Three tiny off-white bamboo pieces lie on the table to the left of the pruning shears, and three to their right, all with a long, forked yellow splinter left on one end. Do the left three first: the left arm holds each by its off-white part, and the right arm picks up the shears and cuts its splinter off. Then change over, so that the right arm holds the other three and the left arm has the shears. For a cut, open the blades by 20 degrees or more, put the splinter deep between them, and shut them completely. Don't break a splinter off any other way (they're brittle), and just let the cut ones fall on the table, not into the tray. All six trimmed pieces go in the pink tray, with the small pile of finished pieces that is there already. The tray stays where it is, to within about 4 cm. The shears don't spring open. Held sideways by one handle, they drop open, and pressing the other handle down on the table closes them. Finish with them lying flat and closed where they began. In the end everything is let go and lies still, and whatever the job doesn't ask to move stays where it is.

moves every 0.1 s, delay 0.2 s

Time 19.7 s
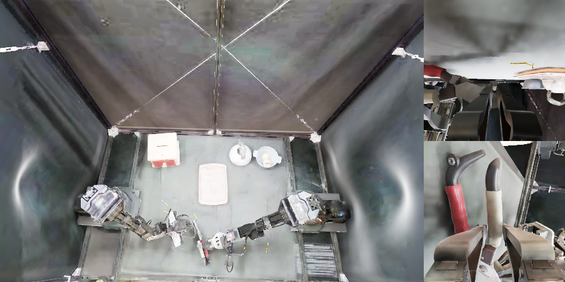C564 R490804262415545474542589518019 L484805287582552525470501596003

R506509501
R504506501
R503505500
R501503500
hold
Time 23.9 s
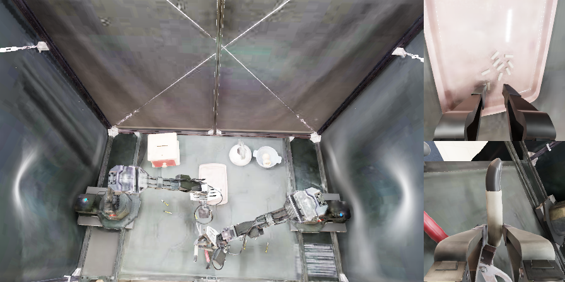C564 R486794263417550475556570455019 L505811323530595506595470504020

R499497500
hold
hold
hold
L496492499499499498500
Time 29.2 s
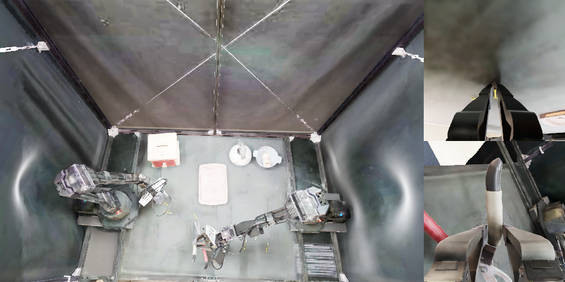C564 R485791263416548475554570454019 L443814315540587470561500579003

hold
L500500501500500500506
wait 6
R500503500 L500491501504499496500
R499505500 L500483501508497493500
R499511500 L504474498512493488500
R500516500500499500490 L508469495514492485500
R501520500502498499490 L516478489510489488500
R503520501504498499490 L523488487505486493500
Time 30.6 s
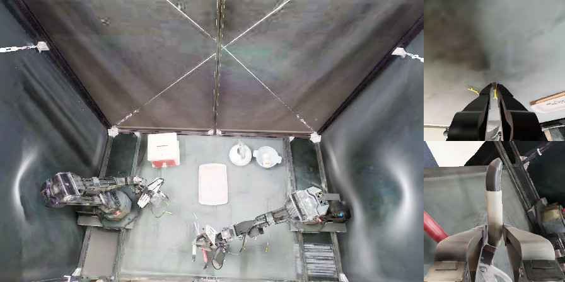C564 R484791263415546475553571454019 L444807315550585482556485582003

R504520502505498499490 L529497484501482495500
R505518502505498499490 L534499485499479494500
R505517501506497499490 L538499485498477491500
R505516501506497499490 L539499486496474488500
R505517500505497499490 L541497485495475483500
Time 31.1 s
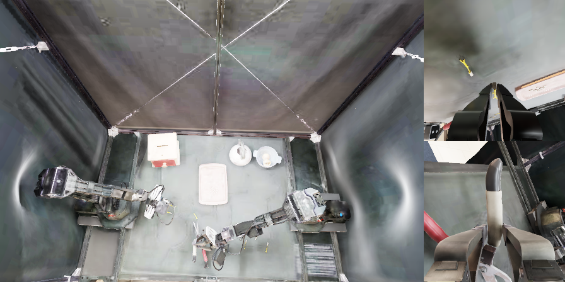C564 R484793263415546474552575460019 L454804308560580500530478593003

R505516501505498499490 L540496484494476481500
R505516501505498499490 L540496483493478478500
R505516501505498499490 L539497482492479476500
R506516499504498498490 L536500483493484479500
R505514500502499497490 L533502482495490483500
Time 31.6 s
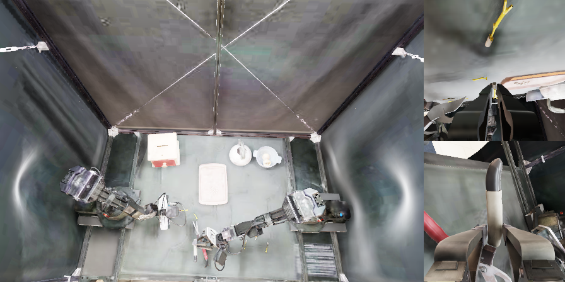C564 R485794263415545474552579467019 L470806302574565519485488598003

R504513499501499497490 L527504484496495488500
R504513499501499497490 L523504485497497492500
R504513499 L515501489499499495500
R504511500 L508497493499500497500
R503507500 L505495496
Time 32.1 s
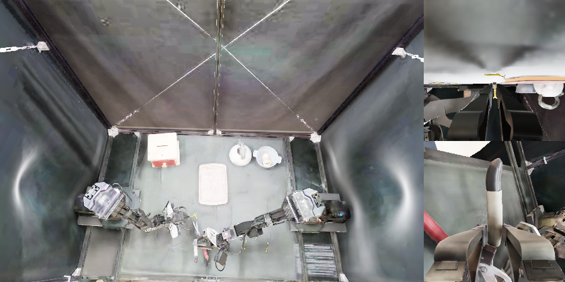C564 R485796263415546474552579469019 L480809296581553526471498596003

R501503499 L504495497
R501503499 L504494497
L504495497
L503495498
L502496499
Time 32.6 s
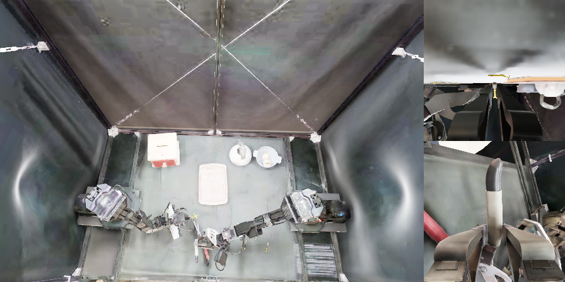C564 R486798263416548474554579470019 L481810295581552526471499596003

L502496499
L501497499
L501498499
hold
hold
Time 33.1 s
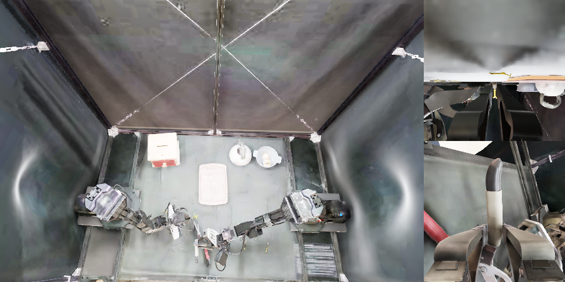C564 R486798263416548474554579470019 L482809295582552525470500596003

hold
L501498496
L501497492
L501497488
L501497487
L502497488
L503496489
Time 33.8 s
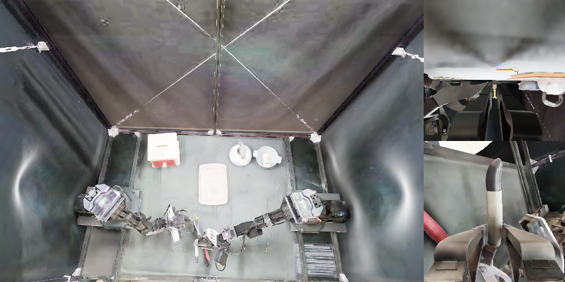C564 R486798263416548474554579470019 L483807292582551525471501596003

L503497492
L503498494
L502499496
L500500497
hold
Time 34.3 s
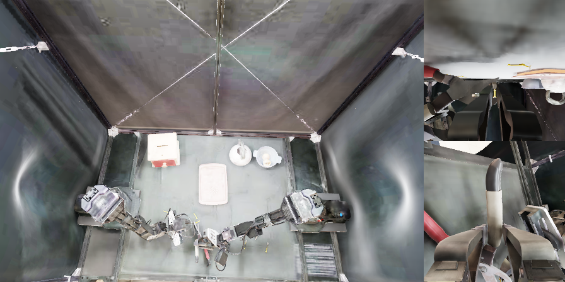C564 R486798263416548474554579470019 L484806288582551525470501595003

hold
hold
hold
hold
hold
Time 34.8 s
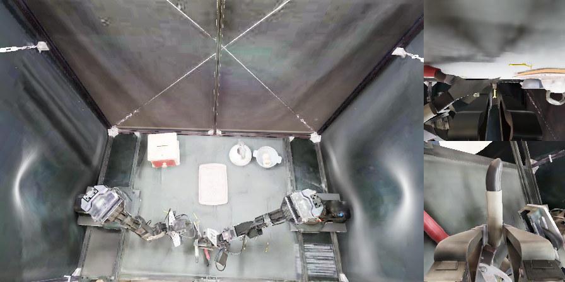C564 R486798263416548474554579470019 L484806287582551525470501595003

hold
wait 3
R500501501502499501490
R500502501504498501490
R501505501506497502490
R503506500508496502490
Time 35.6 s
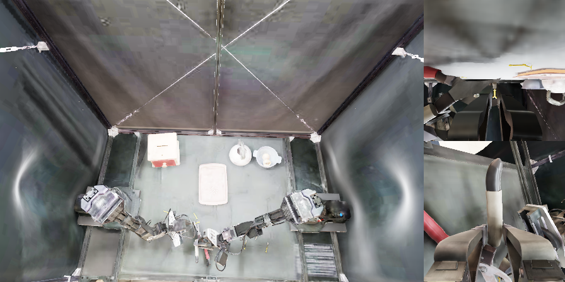C564 R486798263416548474554579471019 L484806287582551525470500596003

R504507501510495503490
R504507499511494503490
R504506500512493504490
R503506501513493504490
R505509501513493503490
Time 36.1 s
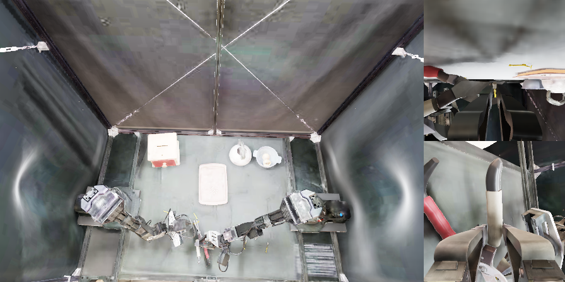C564 R487800263416548475552584486019 L484806287582551525470500596003

R505510500513493503490
R506511499512493503490
R507511499511493503490
R507511499510494503490
R507510499509495502490
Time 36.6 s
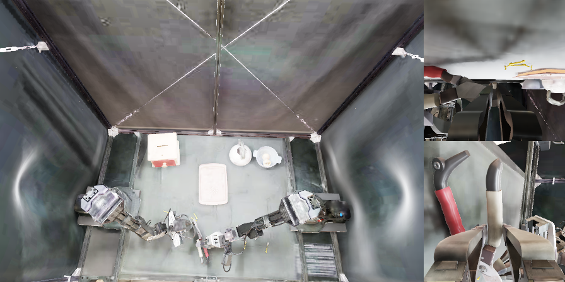C564 R489803263415547475547588508019 L484806287582551525470500596003

R505508499507496501490
R505508498505497501490
R503505499503498500490
R503504499
R503505499
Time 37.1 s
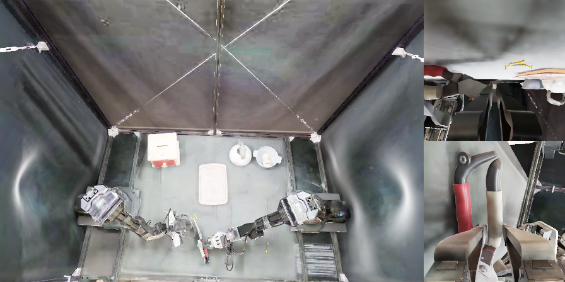C564 R490806263415547475543588519019 L484806287582551525471500596003

R503504499
R503505499
R503504499
R502503499
R502503499
R502502499
R501502499
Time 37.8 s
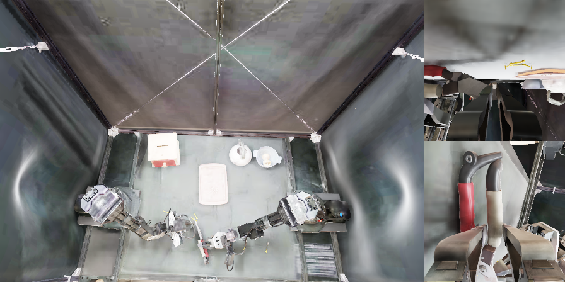C564 R490806263415547475543588521019 L484806287582551525471500596003

R501502499
R501502499
R501502499
R501502499
R501502499
R501502500
hold
hold
R501502500
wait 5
L496497505497499501500
L491495509494499502500
L488494520487496503500
L487495529482492503500
R500497499 L497498537475488505500
R500493499 L507502539471485506500
R499488498497501499490 L515504543470483508500
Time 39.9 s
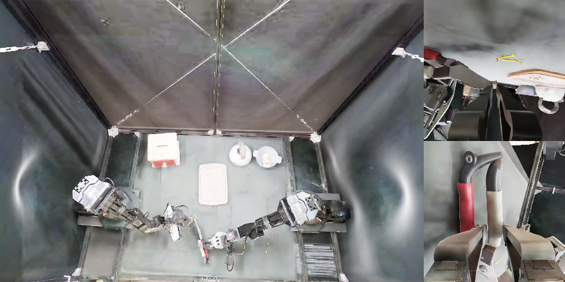C564 R490806263415547475543588521019 L482802292580556519466517592003

R498484497495503499490 L520503543471483509500
R495479497490506498490 L523502543474485511500
R492473497487508498490 L524501543478486513500
R488468498483510499490 L522504538484490514500
R485468500488507502490 L514505528490492512500
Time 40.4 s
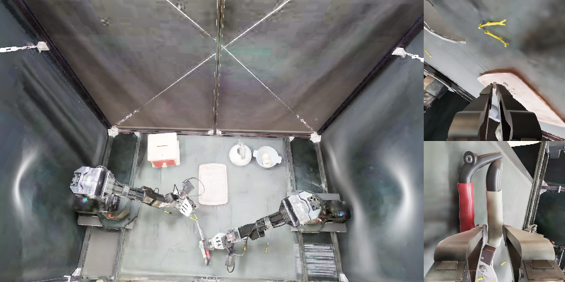C564 R492806262418552475550586514019 L490802311569572510441548564003

R481462500487508503490 L515505529492492514500
R480458501483511502490 L515507532495493517500
R478455503479513501490 L516509537497492518500
R478455504479513502490 L511515532499493518500
R478457507481512502490 L508520524500496517500
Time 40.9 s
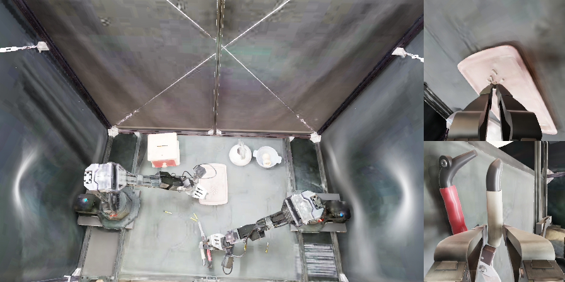C564 R492804261420554475558581490019 L498803324552585505423544547003

R478460509483512502490 L505522517500498515500
R478462512484511503490 L503521514500498512500
R480464511488509504490 L501514509500498507518
R482467510491506505490 L499507506499498504518
R483467509494504507490 L499503504499498502511
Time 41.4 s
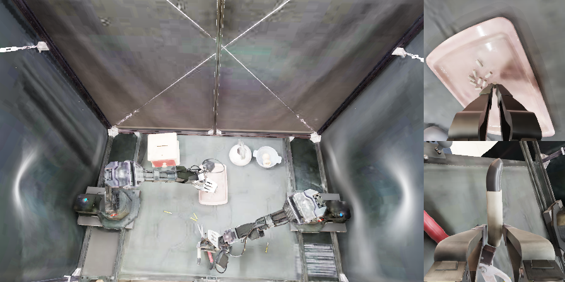C564 R489799261421555474561570463019 L501810332533594507414527543006

R484467507496503508490 L499502504
R484467507497503508490 L499502504
R484467507497503508490 L500501504
R484467507497503508490 L499501503
R487475505498502506490 L500501502
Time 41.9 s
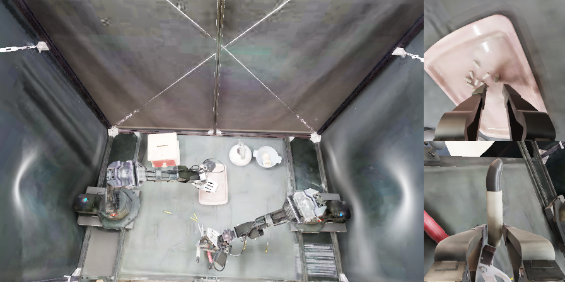C564 R489798262420554474560568458019 L501811333531595507413525542019

R492485504499501504490
R497493502
R499496500
hold
hold
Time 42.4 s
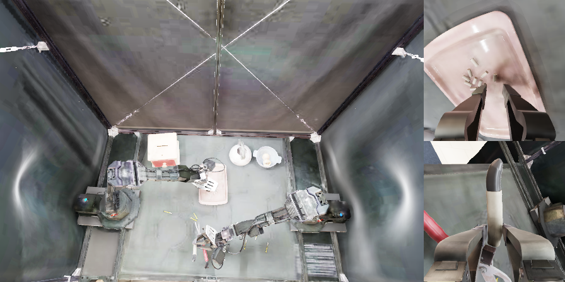C564 R485791263417549474555571456019 L501811333530595507412525541019

hold
L497493498499497499500
L494487496498493499500
L489478490495485500500
L484470485493480500500
L476478479490469505500
